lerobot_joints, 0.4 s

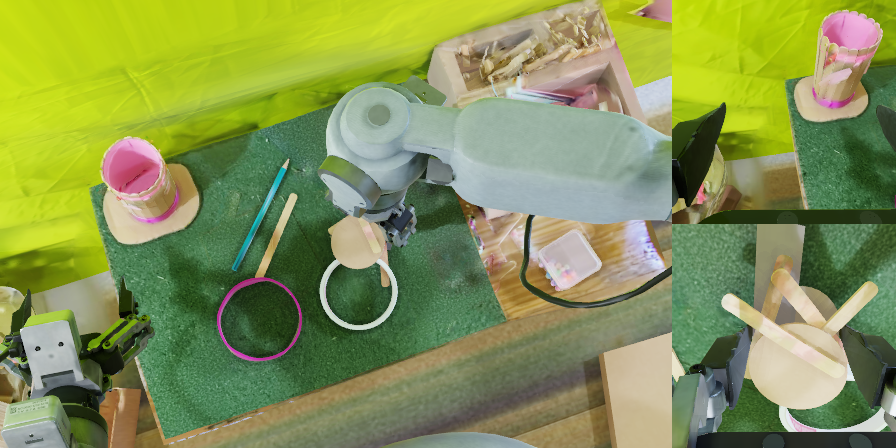R joints 4 54 -52 97 159 23 83, 424 -107 23, 0 0 -100, -80 -60 0, 55. L joints 81 -40 -20 -138 -59 31 -39, 429 212 158, 83 -11 -55, -14 -99 -1, 92. Camera 171 21 1087, 24 -8 -97, -33 -95 0
{"right_j1.pos": 3.8, "right_j2.pos": 53.5, "right_j3.pos": -51.5, "right_j4.pos": 97.2, "right_j5.pos": 158.9, "right_j6.pos": 23.1, "right_j7.pos": 83.5, "right_grip.pos": 60, "left_j1.pos": 81.4, "left_j2.pos": -39.5, "left_j3.pos": -20.1, "left_j4.pos": -137.8, "left_j5.pos": -58.7, "left_j6.pos": 31.3, "left_j7.pos": -38.8, "left_grip.pos": 100}

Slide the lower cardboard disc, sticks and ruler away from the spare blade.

{"right_j1.pos": 5.2, "right_j2.pos": 58.8, "right_j3.pos": -51.3, "right_j4.pos": 90.8, "right_j5.pos": 159.1, "right_j6.pos": 21.9, "right_j7.pos": 83.9, "right_grip.pos": 53, "left_j1.pos": 81.4, "left_j2.pos": -39.5, "left_j3.pos": -20.1, "left_j4.pos": -137.8, "left_j5.pos": -58.7, "left_j6.pos": 31.3, "left_j7.pos": -38.8, "left_grip.pos": 100}
